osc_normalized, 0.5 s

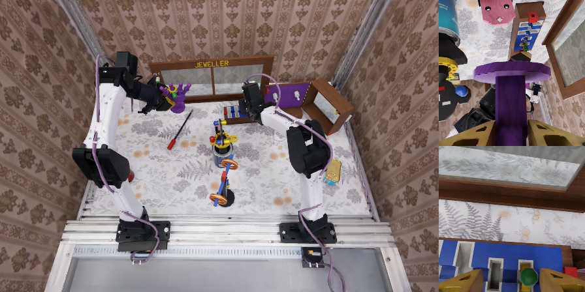R 534 -107 117, 75 8 -66, 16 -99 6, 36. L 391 182 303, 26 -67 -70, 96 20 17, 20. Camera -172 -22 947, 50 4 -86, 2 -100 -4

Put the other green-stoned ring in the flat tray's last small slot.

[-0.223, 0.195, 0.417, -0.269, -0.293, 0.377, 0.20, 0.000, 0.000, 0.000, 0.000, 0.000, 0.000, 1.00]
